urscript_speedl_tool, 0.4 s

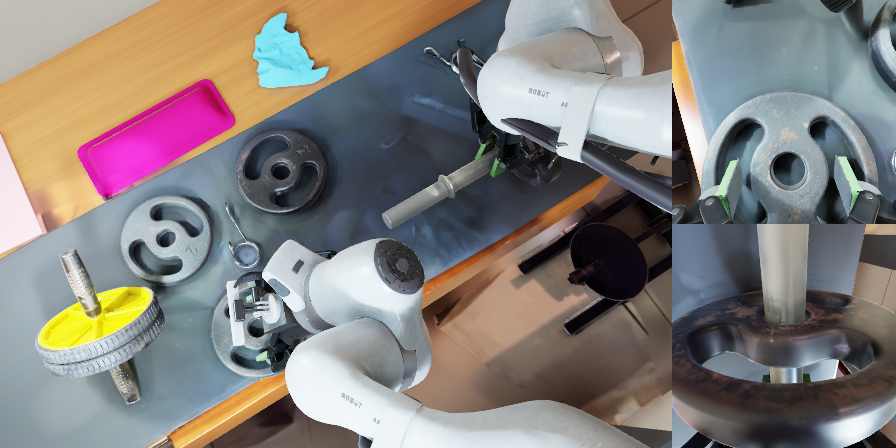R 239 927 347, -3 95 -30, 52 -24 -82, 28. L -121 991 99, -57 82 -12, -19 1 98, 83. Camera 1005, 0 97 26, 100 0 0

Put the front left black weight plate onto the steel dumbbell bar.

speedl(in_tool([0.000, 0.000, 0.000, 0.00, 0.00, 0.00]), a=5) # right
rq_move(255) # right
speedl(in_tool([0.001, 0.001, 0.000, 0.00, 0.00, 0.00]), a=5) # left
rq_move(12) # left
